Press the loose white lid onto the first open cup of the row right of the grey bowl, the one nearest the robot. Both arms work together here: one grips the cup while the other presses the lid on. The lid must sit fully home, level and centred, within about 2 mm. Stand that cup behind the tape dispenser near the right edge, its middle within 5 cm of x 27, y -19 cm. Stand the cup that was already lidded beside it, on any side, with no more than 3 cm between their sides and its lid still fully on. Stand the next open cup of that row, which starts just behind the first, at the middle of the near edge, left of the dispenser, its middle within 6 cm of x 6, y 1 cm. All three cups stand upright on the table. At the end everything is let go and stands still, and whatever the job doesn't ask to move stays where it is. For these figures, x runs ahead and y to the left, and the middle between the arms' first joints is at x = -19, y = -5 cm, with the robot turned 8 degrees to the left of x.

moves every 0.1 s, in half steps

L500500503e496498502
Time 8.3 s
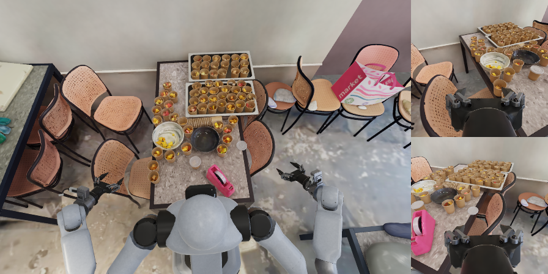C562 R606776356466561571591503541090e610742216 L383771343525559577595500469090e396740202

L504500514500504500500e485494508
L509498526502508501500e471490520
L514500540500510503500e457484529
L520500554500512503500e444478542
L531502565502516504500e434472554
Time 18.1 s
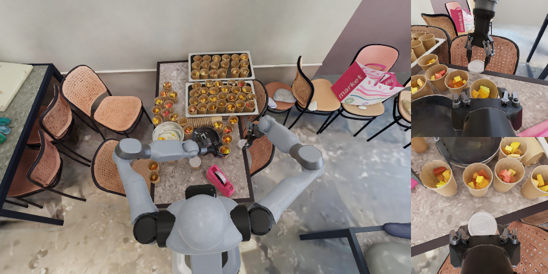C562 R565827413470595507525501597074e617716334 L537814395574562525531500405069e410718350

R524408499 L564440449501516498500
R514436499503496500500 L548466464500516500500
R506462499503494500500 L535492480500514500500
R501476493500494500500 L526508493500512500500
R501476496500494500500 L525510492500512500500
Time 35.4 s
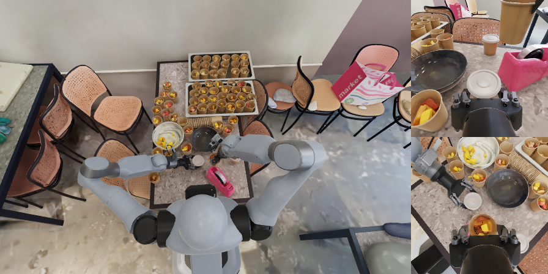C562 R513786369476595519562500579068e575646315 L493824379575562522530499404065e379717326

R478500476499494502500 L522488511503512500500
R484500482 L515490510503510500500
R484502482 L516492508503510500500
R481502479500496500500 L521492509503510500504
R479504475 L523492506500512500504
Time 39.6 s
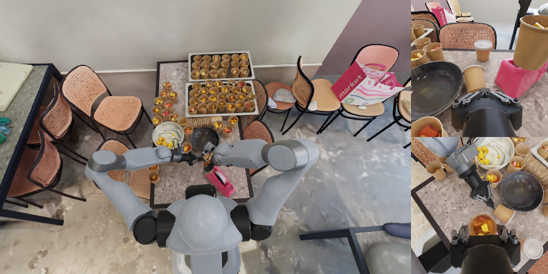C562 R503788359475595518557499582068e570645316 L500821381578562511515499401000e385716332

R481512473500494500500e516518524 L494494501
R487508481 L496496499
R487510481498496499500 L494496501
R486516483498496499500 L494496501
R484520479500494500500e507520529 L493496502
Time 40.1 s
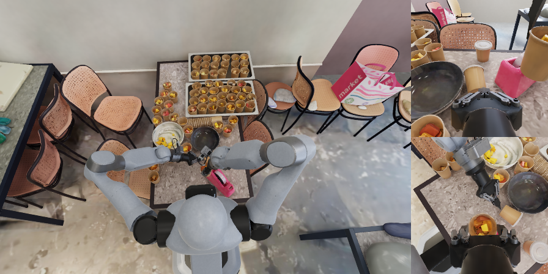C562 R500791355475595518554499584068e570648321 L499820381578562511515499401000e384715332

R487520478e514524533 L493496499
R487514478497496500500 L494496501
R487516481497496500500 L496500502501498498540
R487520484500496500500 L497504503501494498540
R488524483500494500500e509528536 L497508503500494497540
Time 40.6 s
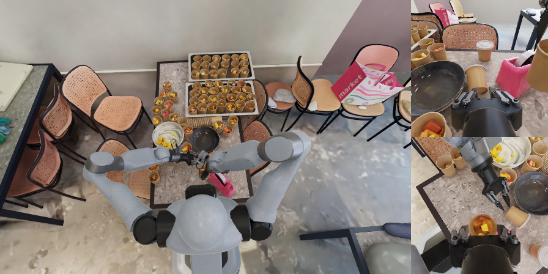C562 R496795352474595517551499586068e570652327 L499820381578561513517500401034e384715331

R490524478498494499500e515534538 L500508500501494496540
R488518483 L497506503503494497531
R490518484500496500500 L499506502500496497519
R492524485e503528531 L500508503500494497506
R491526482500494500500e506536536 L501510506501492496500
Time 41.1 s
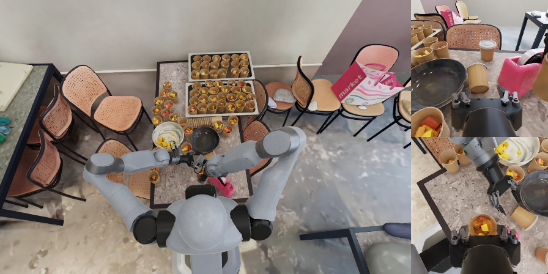C562 R494800349474595516549499587068e571658335 L498822382579559518522500402071e383718330

R487526481499494502500 L500508503501494496500
R490518487 L500506503501494498500
R492520485498496499500 L501504506501494498500
R489522485e504536532 L503506503501494496500
R489524485500494500500e510546537 L502508504501494496500
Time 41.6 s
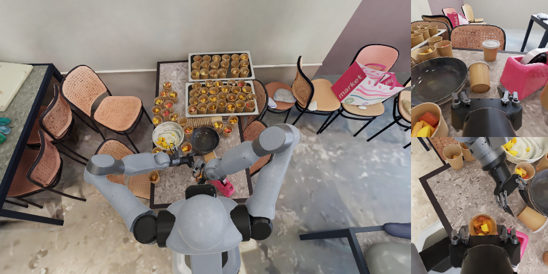C562 R492806345474595515546499589068e569665341 L499825383579557523527500404071e382720330

R487524484 L502508504501494496500
R491518490 L501504506501494496500
R492518491500496500500 L499506504500494497500
R491518492e508540528 L499504507503494497500e506498508
R492520491500496500500e514546530 L502504507503494497500e508496509
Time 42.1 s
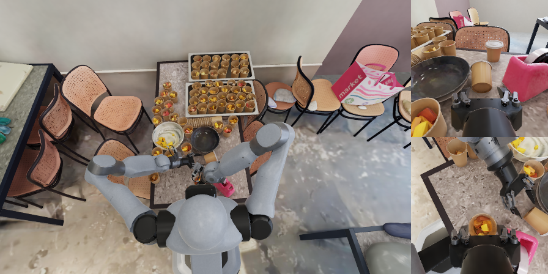C562 R490811343473595514543499590068e569672347 L499826384580554527532500405071e383722330

R489518491 L500508503
R492516494 L500504503500496497500
R494514495 L500506503
R495512496501498498500e512534517 L499506502501496498500
R497512497e519538518 L499502504
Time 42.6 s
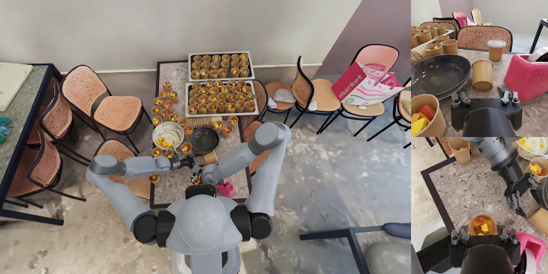C562 R489815341473595513542499591068e569679351 L499828384580553530535500406071e383723331

R493510496 L502502501500498497500e509492510
R497510497 L500502503500496497500e511492512
R497508500 L496506505
R498510499500498500500e515528510 L497502503
R499510502e519532511 L500502503501498498500
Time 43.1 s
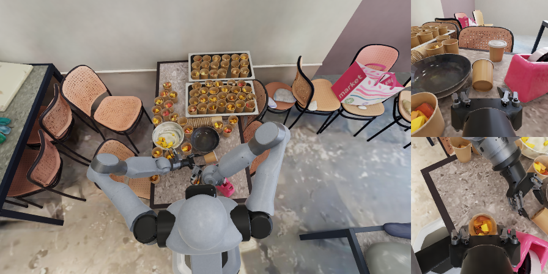C562 R488818340473595513541499591068e571684354 L499828384580552531537500407071e385722332

R496508499 L499502504
R496508499 L499504502501498498500
R497508500 L500502503e509494510
R499510502e510524506 L500504503500496500500e511492512
R499510502e512528507 L499504504
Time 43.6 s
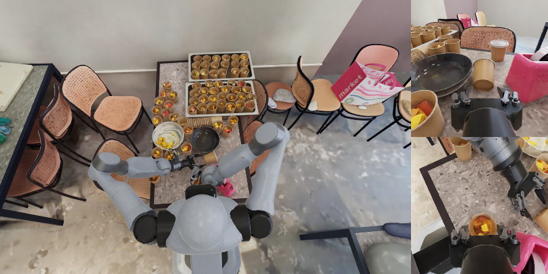C562 R488820340473595513541499591068e572688356 L499829385579551534539500408071e386722333

R497508497 L499502502501498498500
R496508499 L500502503
R499506502
hold
Re510510501 Le506494505
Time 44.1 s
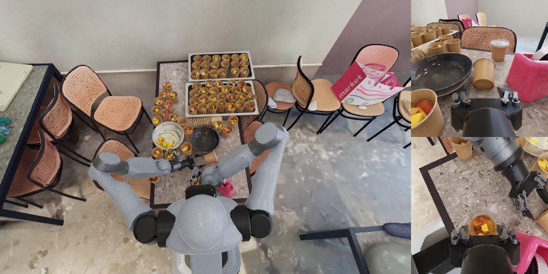C562 R487821340473595513541500591068e572691356 L499829385579550534540500408071e386722334

Re510510501 Le506494505
hold
hold
hold
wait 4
R500500500502498501522 L510498501
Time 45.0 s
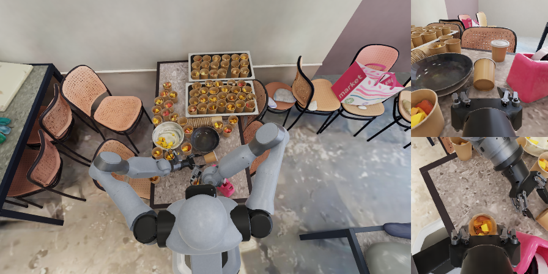C562 R487821340473595513541500591070e573692357 L499829385579550534540500408071e387722334

R500500500502498501522 L519498503
R501500498500500500516 L514498502
R501500498500500500505 L514498502
L517498501
R498498499e510512501 L518498500
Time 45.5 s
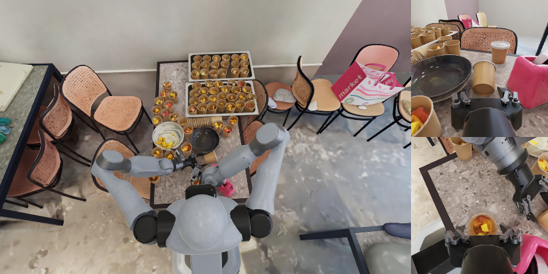C562 R487821340473595513541499591089e574692356 L503829386579550535540500408071e389722336

R500494500e511508499 L517498498e517494514
R497488500 L517500498e518492515
R499488502 L514498499
R497490500 L508498499
R498492499 L504500498500500500494
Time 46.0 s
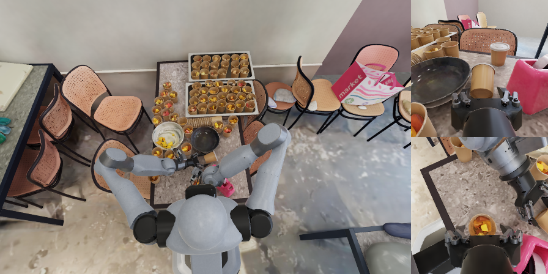C562 R487819340472595513541499591089e575692356 L506829386579550535540500408070e392721339

R500490500 L503500497500500500494
R500488500 L503500497500500500487
R500490500 L503500497498500499487
R498490499 L503500497498500499487e509492508
R500490497 L503500497500500500487e509492508
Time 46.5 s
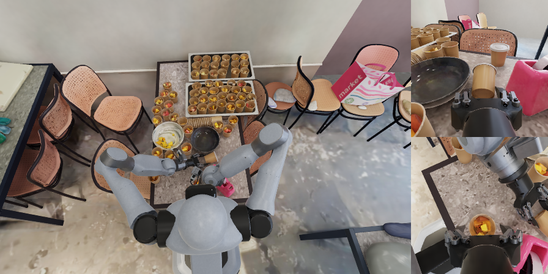C562 R487817340472595513541499591089e576690355 L506829386579550535540500408060e393721339

R498488499 L500500500502500501494
R500490500 L500500500500500500494
R500490500 L500500500498500499494
R500490500 L500500500500500500504
R498488499e495482493
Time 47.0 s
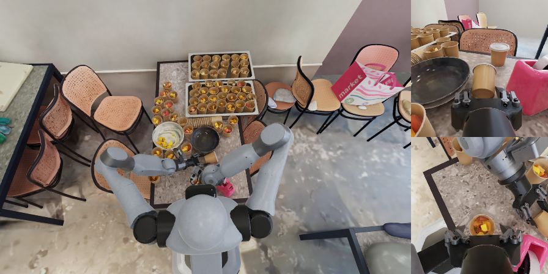C562 R487815340472595513541499591089e577689354 L506829386579550535540500408060e393720339

R498488499e495480493
R500494500
hold
hold
hold
R502490501 L497494495
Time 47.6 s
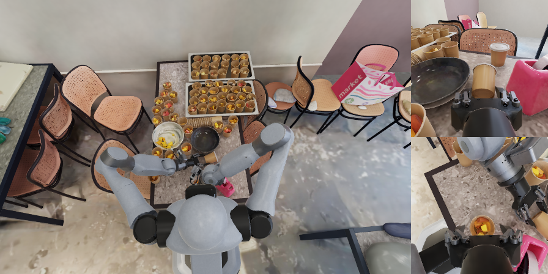C562 R487813340472595513541499591089e576686353 L506828386579550535540500408060e393720339

R502478504 L493488489
R499476507 L493488489
R498478506 L487494487500496500500
R499478504e497470485 L480498483
R499478504e494464482 L477500478498494499500
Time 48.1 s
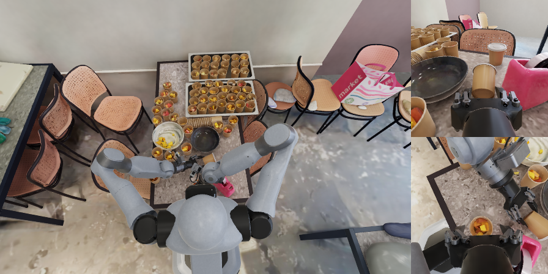C562 R487808341472595513541500591089e578681350 L503827382578550536542500409060e390718337

R501484506 L483498489
R502486504 L485498487500494500500
R500482503 L478498489500490500500
R499480504e497472485 L477500486500488500500
R499482504e493470484 L481500489500490500500
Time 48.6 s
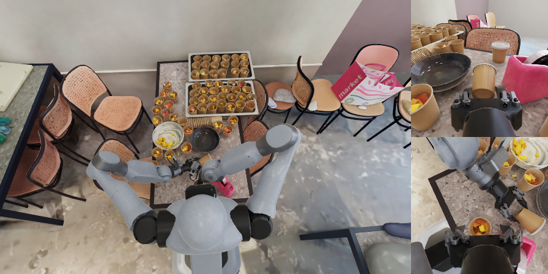C562 R487804342472595513541500591089e578675347 L498827380575550543549501413060e386718333

R501486506 L483500489498490499500
R500488503 L482500493498488499500
R500488503 L485500493498490499500
R499486504e493478486 L487500494500490500500
R497488503e490474484 L485502496500490500500
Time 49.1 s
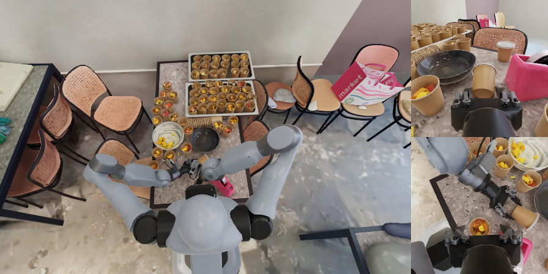C562 R487801342472595513541500591089e577671344 L494827379571550550557500418060e383719331

R501490506 L490502494498492499500
R502494504 L491500495500494500500
R500494503 L493500496500494500500
R500492503e493484489 L491504495
R499492504e490480487 L491506495498494499500
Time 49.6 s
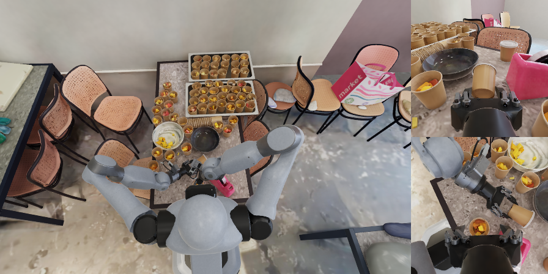C562 R487799343472595513541500591089e576668342 L491827378568550553562500421060e382720329

R501492506 L490504497500494500500
R501492506 L492502494500494500500e503500503
R499492504 L491502495500494500500e505498504
R499492504 L494504495500494500500
R499490504e493484489 L491502498500494500500
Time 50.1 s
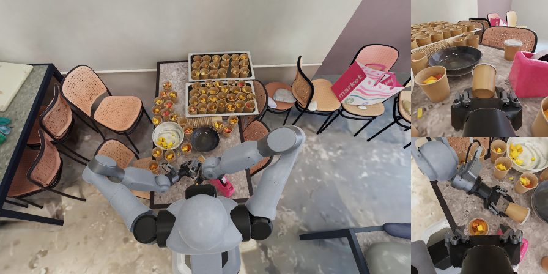C562 R488798343472595513541500591089e576665340 L489828378565550557566500425060e382720329

R499490504e492482488 L494504495498496499500
R499492507 L493504496498494499500
R499496504 L493504496
L498500496
hold
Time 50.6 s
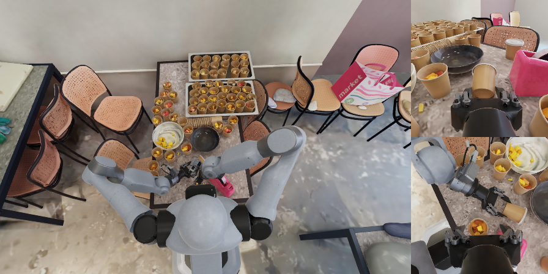C562 R488796344472595513541499591089e575664338 L488828377563550559568500427060e382721329

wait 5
R501504527499484502500
R503510552500468503500
R508514569499468504500e515514504
R507514566499466504500e495500503
R511514574502466504500
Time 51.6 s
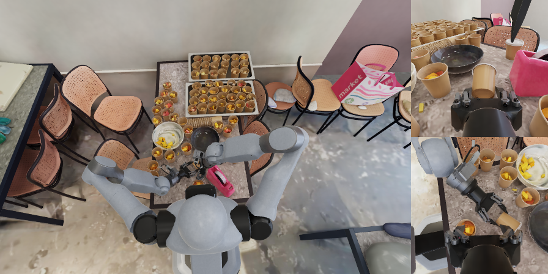C562 R488799355467594503511501599089e578667340 L487828377563550559568500427060e382721329

R511514571499466504500
R509516570499468504500e482514519
R507514573502468504500e476514522
R510522566500466503500
R508526562499466504500
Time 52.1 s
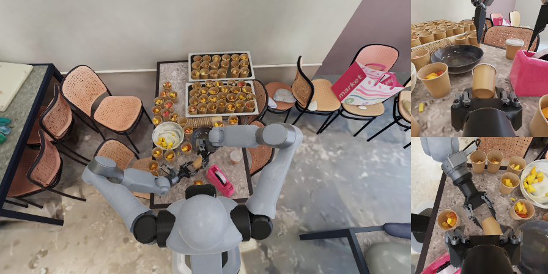C562 R490802371464593490478502598089e575672346 L487828377563550559568500427060e382721329

R509536555500464503500
R509542549500464503500
R509548536499468504500e492560538
R510548529500474503500e502560533
R503538518499480504500
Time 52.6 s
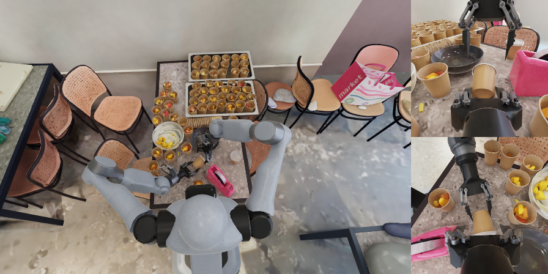C562 R492813380465591479451501587089e571684354 L487828377563550559568500427060e382721329

R499520510500490503500
R501518506500492500500
R503520503500488500500
R503524503499490502500e508532512
R505520504500492500500e514532509
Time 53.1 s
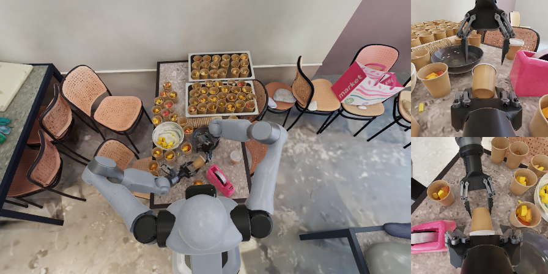C562 R492818381467591476443501582089e570690357 L487828377563550559568500427060e382721329

R500514503500494503500
R499510502500494503500
R503512503
R503512503500496500500
R503512500500494500500
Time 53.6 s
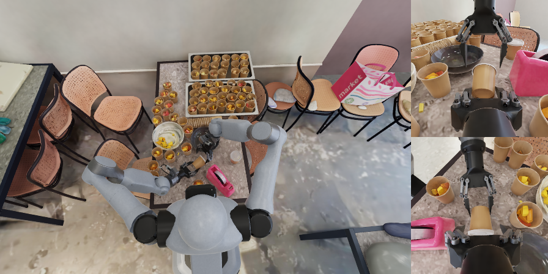C562 R492820382466591475439500580089e571694358 L487828377563550559568500427060e382721329

R503510500e509522505
R503508500e513518503
hold
hold
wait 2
R495518493500498500494
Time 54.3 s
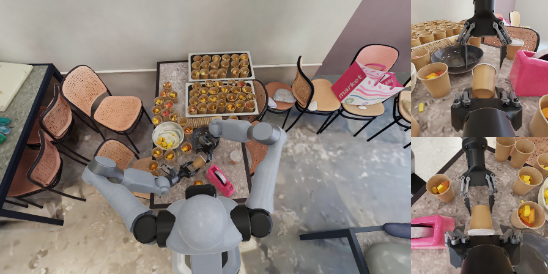C562 R492822382467591474438500579088e572697359 L487828377563550559568500427060e382721329

R491530490500500500494
R487532487500500500492
R494520492500500500495
R496518492e507524504
R497518495e510526503
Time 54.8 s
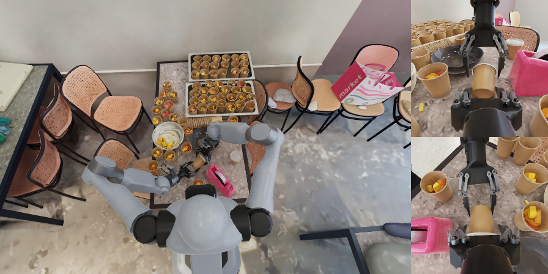C562 R490828380467591474438500579081e571701360 L487828377563550559568500427060e382721329

R494516492
R494512495
R494510498
R494510498
R497510497e509518502
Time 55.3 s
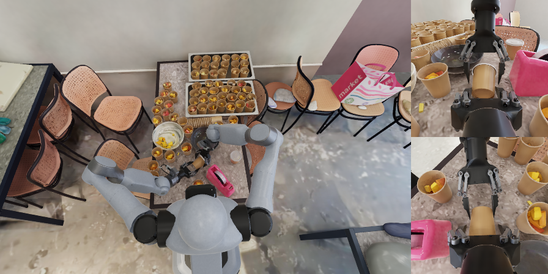C562 R489831379467591474438500579081e571704361 L487828377563550559568500427060e382721329

R497510497e510520501
R495506496499502502500
R497502497499502502494
R500500500500502500494
R500500500500500500487
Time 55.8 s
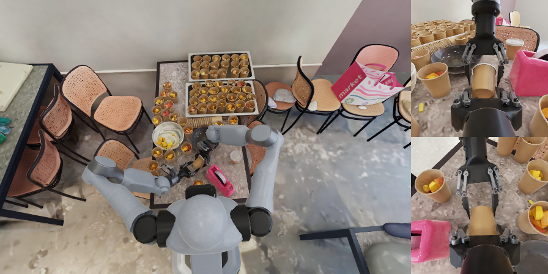C562 R489832378467591474439500579075e572706361 L487828377563550559568500427060e382721329

R497500497500500500487
R498500499500500500487
R498500499500500500487e508512499
R498500499500500500487e508512499
R497500497499500502494
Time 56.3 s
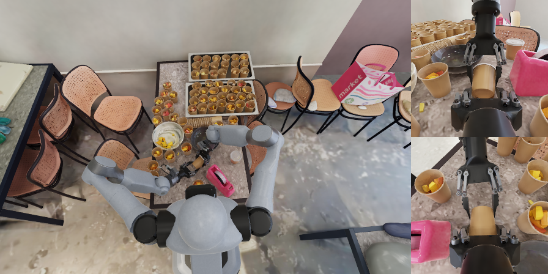C562 R489832378467591474439500579065e573707361 L487828377563550559568500427060e382721329

R498500499500500500494
R498500499500500500494
R498500499500500500504 L500500500500500500519
L500500500500500500519
L500500500500500500514
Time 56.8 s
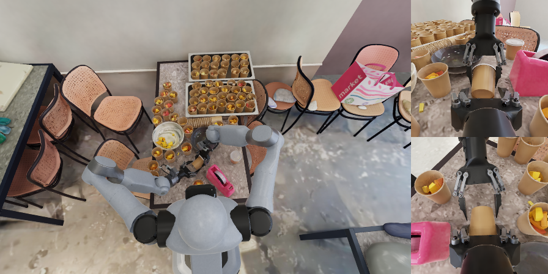C562 R488832378466591474439500579065e573707360 L487828377563550559568500427075e381721328

hold
R503472503504496498500 L492484494
R503446503508492499500 L483466486
R506430505517486498500e527450481 L477460481
R516432503523482498500e530446476 L478460479
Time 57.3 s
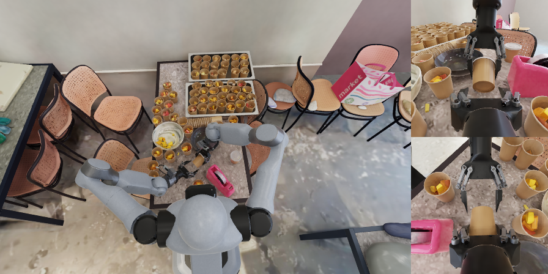C562 R490822379469593480433494574065e576700358 L485822374563550559568500427077e377716323

R521438499525478498500 L481458482
R528448500528474497500 L483456486
R534454500528474497500 L486454488
R534456500528474497500 L489454491
R533456501529474496500 L491452492
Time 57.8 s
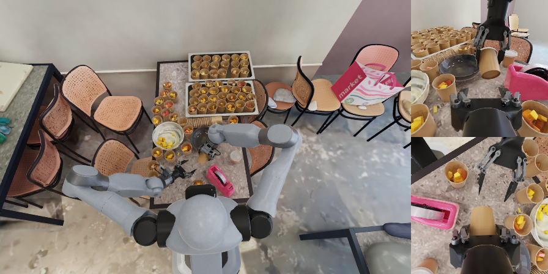C562 R498809381474597499418479554065e584686350 L481811371564550559568500427077e371709312

R534456500529476496500 L490452494
R534454500528476497500 L491450495
R534456500528474497500 L491450495
R533456501529474496500 L492450494
R533456498528476497500 L492452494
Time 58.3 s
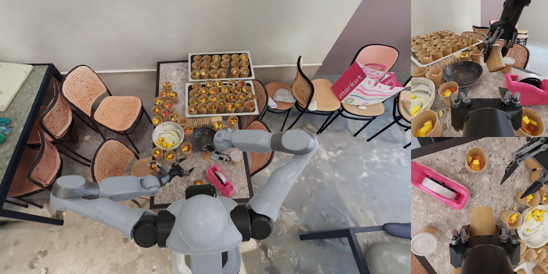C562 R506797382475595519408470526065e593676339 L479798369563550559568500427077e366704300

R533456498528476497500 L492452494
R534458500528476497500 L491450495
R520476498515486497500 L496470499
R507494495 L499488502
hold
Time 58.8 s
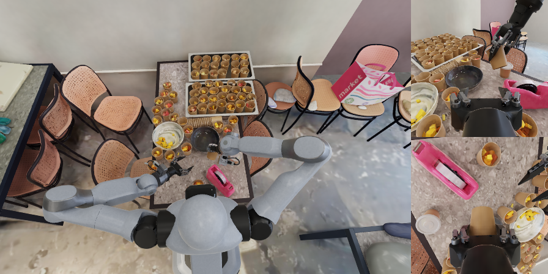C562 R511791382473591530405469510065e600672330 L479791368564550559568500427077e363703290

hold
L497502500
L497502500
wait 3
R525510492513490500500
R547520484525478498500
R557528469527476496500
R554526470527476496500
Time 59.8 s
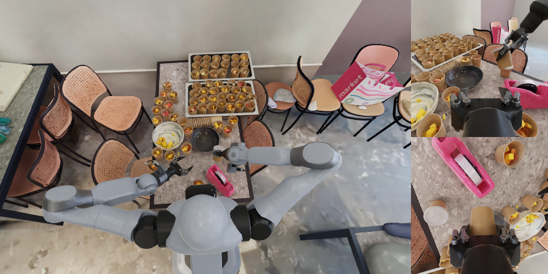C562 R520794381470586542405472490065e609675323 L478791368563550559568500427077e363703290

R554528470527476499500
R554528470527476499500
R554528470525476498500
R556528471525476498500
R556530474525478498500
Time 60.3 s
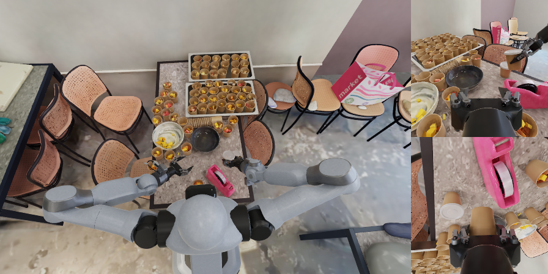C562 R534800375460573556410481460065e623683308 L478791368563550559568500427077e363703290

R559532473525478498500
R559536473525478498500e518512463
R565542478527480496500e514516480
R558552481524482496500
R552562481519482495500
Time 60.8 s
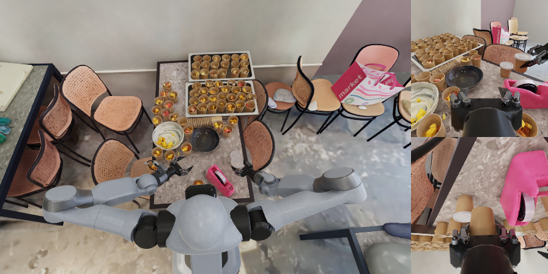C562 R546808370449558563421496439065e628689301 L478791368563550559568500427077e363703290

R537566487513488497500
R527560496507494498500e535578464
R516544500506496499500e530570457
R510522503
R505518504
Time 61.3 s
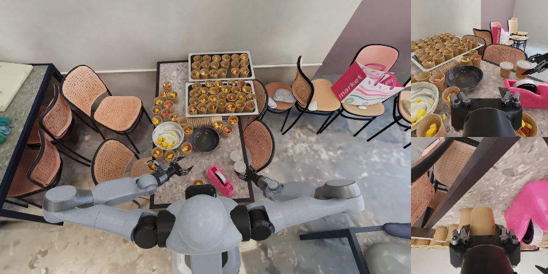C562 R551820369446556563424500435065e634703295 L478791368563550559568500427077e363703290

R499520504
R500522503
R500518503
R500514503
R500512503
